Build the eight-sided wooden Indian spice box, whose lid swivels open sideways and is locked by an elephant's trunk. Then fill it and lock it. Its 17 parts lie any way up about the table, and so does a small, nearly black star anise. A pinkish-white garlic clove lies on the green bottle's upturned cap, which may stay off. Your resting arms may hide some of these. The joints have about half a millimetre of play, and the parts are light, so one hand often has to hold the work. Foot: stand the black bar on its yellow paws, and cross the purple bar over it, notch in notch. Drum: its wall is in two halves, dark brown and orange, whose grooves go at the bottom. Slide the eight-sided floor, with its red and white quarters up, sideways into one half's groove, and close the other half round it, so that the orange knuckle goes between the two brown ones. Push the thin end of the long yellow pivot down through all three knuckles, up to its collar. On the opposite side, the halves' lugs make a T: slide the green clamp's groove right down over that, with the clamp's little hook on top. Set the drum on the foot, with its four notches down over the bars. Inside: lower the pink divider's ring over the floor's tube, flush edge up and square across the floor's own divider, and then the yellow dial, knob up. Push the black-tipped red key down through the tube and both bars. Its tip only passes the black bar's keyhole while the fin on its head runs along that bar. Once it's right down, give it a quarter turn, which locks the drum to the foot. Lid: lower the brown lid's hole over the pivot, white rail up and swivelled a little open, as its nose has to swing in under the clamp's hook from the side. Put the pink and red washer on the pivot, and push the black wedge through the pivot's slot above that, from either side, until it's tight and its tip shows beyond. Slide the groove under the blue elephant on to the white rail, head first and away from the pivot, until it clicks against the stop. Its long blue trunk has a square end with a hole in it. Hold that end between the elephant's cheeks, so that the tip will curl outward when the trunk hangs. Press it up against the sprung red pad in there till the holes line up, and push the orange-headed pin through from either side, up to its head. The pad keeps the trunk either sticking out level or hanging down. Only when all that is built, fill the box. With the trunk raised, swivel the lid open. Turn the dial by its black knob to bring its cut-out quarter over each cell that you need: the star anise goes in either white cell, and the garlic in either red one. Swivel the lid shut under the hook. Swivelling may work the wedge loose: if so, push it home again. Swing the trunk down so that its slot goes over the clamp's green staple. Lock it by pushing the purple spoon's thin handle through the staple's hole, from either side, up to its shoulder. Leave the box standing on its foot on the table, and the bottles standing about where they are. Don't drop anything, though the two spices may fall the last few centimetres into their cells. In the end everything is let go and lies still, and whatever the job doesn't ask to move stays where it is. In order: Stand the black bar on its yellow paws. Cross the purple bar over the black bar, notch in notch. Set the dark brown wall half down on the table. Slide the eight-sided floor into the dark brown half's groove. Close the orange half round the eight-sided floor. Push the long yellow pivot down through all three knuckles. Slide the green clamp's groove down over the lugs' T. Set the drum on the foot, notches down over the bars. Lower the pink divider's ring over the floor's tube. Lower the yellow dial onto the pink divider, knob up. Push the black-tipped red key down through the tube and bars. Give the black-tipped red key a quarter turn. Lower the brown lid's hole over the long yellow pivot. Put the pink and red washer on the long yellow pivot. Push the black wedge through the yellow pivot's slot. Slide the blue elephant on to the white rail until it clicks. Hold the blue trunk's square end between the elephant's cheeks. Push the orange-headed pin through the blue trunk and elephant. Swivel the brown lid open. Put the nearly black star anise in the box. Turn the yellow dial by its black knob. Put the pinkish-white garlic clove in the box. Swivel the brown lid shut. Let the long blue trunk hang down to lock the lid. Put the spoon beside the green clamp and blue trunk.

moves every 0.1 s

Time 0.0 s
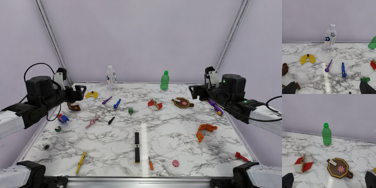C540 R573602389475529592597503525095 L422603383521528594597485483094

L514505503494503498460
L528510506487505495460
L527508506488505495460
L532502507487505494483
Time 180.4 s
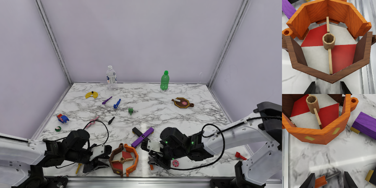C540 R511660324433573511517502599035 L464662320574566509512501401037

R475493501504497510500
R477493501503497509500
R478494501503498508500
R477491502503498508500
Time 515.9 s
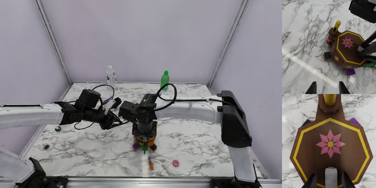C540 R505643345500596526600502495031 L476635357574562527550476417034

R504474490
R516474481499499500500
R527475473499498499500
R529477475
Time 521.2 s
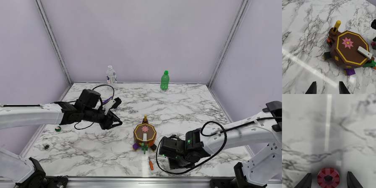C540 R543665323498597526600500508045 L476635357574562527550476417034

hold
hold
hold
R500500500500500500475
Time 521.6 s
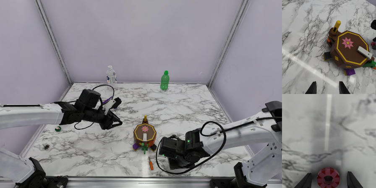C540 R543665323498597526600500508041 L476635357574562527550476417034

R500500500500500500475
R500500500500500500483
R500500500500500500491
R500500500500500500492
R500500500500500500492
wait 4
R496485502
R493471504500498500490
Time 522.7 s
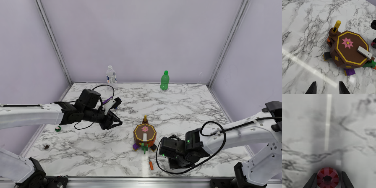C540 R543665323498597525600499509029 L476635357574562527550476417034

R477457513499494500490
R463447522499489501490
R456445529499486501490
R460453529498483498490
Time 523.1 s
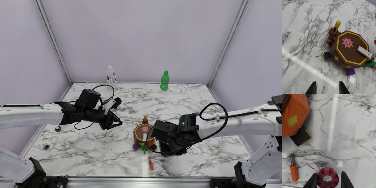C540 R530650331492596526599504516029 L476635357574562527550476417034

R467460530497480495490
R468461532497478495490
R469460536498477496490
R470459538499476497490
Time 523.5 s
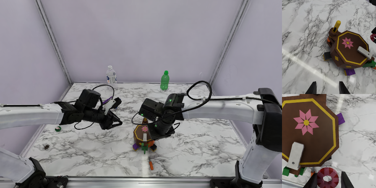C540 R518639343490597523595502532029 L476635357574562527550476417034

R475466536500476497490
R480473535500477497490
R485480530500478497490
R486485529500480498490
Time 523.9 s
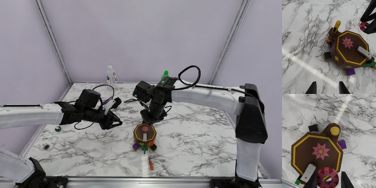C540 R511632356488597521587500549029 L476635357574562527550476417034

R487487527500481499490
R488488524501483500490
R491489517501487501490
R492490513501489501490
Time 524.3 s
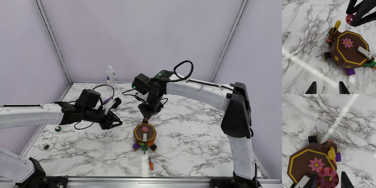C540 R509631364486597520579499561029 L476635357574562527550476417034

R493490511501491501490
R491490512501492502490
R493492512501493502490
R494492509501494502490
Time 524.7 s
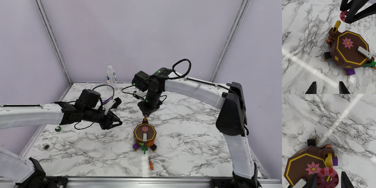C540 R508631367485597519575499566029 L476635357574562527550476417034

R494495505501496502490
R494497503501497502490
R493499503501498503490
R493500503501498503490
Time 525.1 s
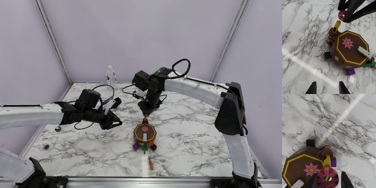C540 R508631368485597519573498568029 L476635357574562527550476417034

R493500503501498503490
R495501502
R495501501
R496500501
